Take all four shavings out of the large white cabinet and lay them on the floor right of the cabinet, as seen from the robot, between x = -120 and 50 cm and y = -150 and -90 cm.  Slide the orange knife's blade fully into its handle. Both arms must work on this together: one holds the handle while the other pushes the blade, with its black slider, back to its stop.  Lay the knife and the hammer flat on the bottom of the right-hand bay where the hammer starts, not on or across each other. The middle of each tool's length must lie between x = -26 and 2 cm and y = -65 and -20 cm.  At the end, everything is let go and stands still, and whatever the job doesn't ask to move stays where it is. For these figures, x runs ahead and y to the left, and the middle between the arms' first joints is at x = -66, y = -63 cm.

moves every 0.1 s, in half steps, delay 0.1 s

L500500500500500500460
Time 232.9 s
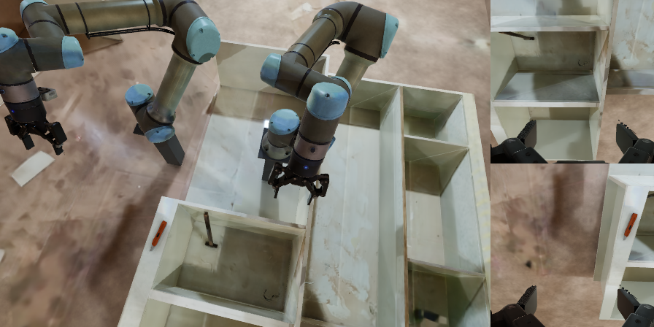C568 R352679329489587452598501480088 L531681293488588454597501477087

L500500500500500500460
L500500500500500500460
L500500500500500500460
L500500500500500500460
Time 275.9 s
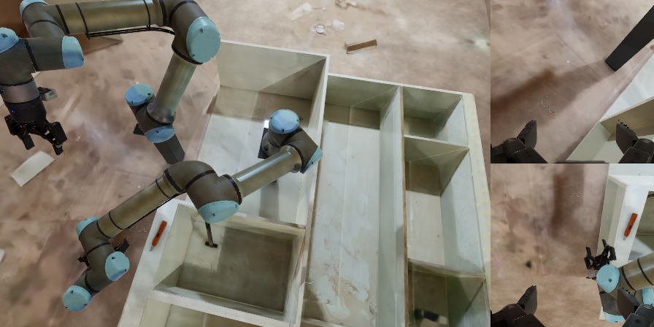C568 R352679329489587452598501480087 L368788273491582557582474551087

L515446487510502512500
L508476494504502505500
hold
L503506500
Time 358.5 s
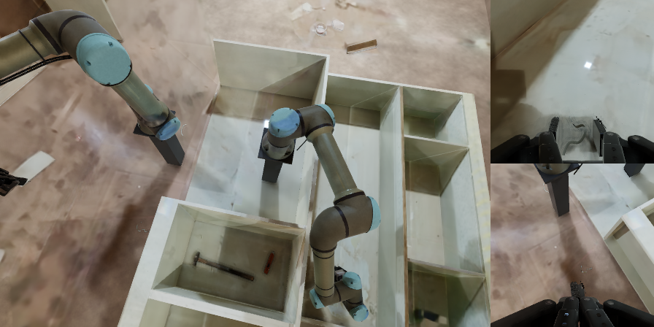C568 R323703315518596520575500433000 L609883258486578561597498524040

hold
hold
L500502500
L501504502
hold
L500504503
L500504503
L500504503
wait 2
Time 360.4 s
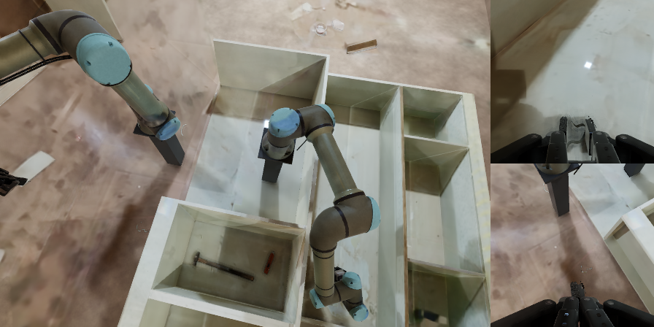C568 R323703315518596520575500433000 L609883258486578561597498524022

hold
hold
hold
L500486506
L499474511
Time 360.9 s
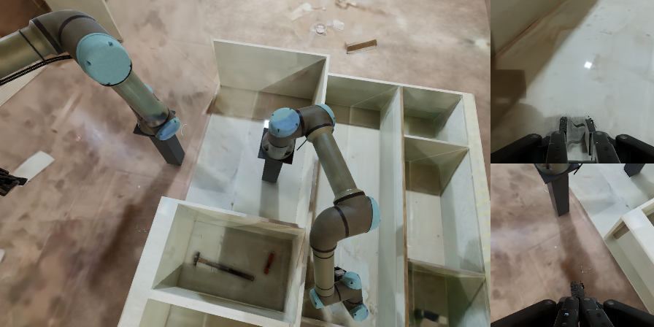C568 R323703315518596520575500433000 L609883258486578561597498524022

L501444523
L503426531
L507402549500498500490
L509392558498496501490
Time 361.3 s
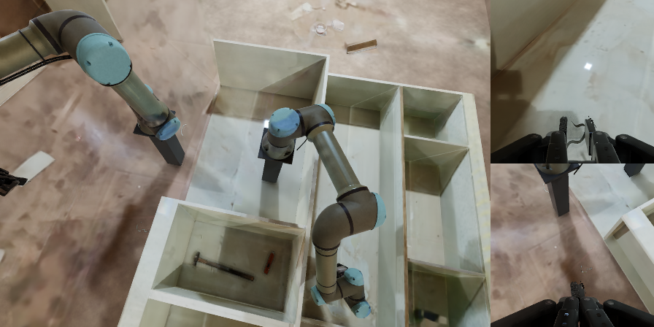C568 R323703315518596520575500433000 L609874263486578561597498524022

L514386567498494501490
L517388570496494501490
L520392574496492501490
L522394576496492501490
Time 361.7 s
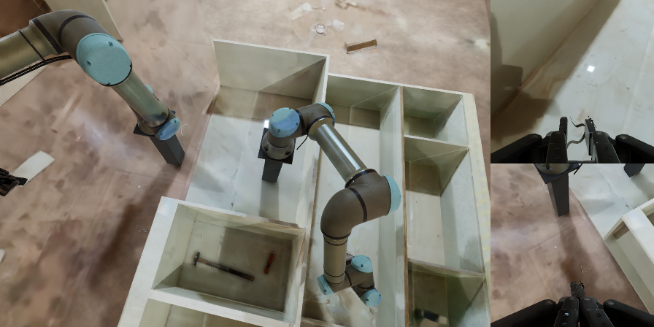C568 R323703315518596520575500433000 L612854275483578560596499528022

L523396580497490503490
L524398582497490503490
L525402586495488504490
L525404586494488502490
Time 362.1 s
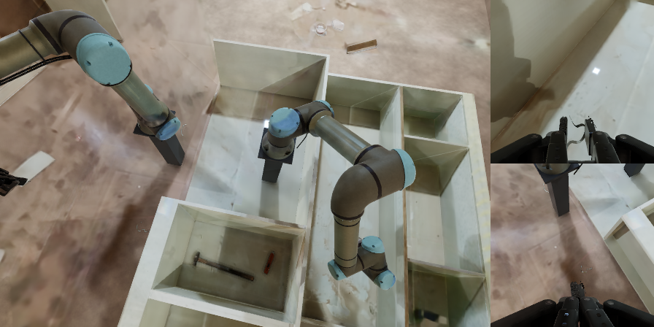C568 R323703315518596520575500433000 L616836290479579557594501534022

L525406589494486502490
L526408590494484502490
L524412594494484502490
L524414597494484502490
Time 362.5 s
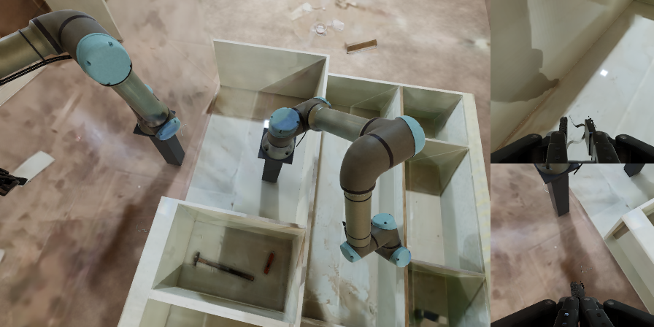C568 R323703315518596520575500433000 L620819306472581552591504542022

L521416597493482504490
L521416600493480504490
L518418602491480502490
L518418602491480502490
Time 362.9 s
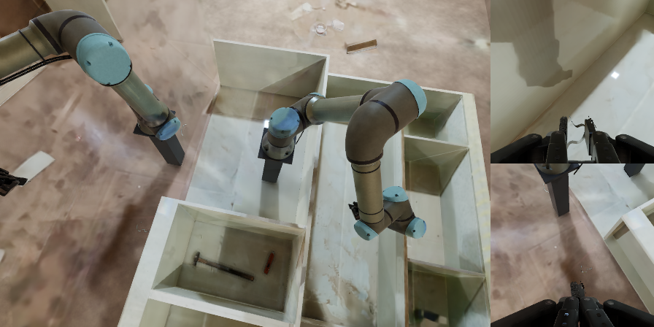C568 R323703315518596520575500433000 L624804324465582545585508552022

L516420604490478501490
L515422605491478502490
L509424607490478501490
L506424607490476501490
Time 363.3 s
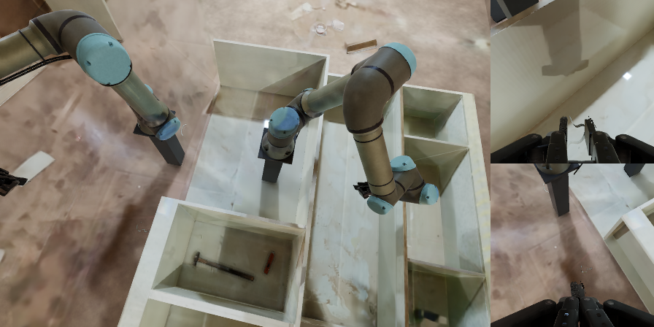C568 R323703315518596520575500433000 L627790343459584535578512562022

L503424607489474499490
L502424608489474499490
L496426608489474499490
L493426607489474499490
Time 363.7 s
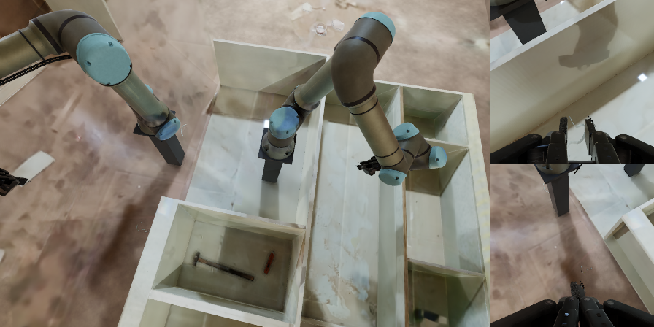C568 R323703315518596520575500433000 L628777363455586523567516573022

L488424607489472496490
L485424607489472496490
L478424605489472496490
L477424603489472496490
